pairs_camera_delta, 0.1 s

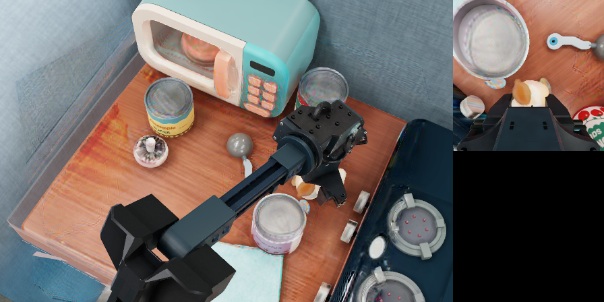R 118 39 859, -3 45 89, -39 -83 40, 38. Camera 826, 0 -43 -90

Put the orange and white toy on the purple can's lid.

position x=-3 y=-15 z=-40 rotation rx=+0.1 ry=+0.6 rz=-0.2 grip=-38
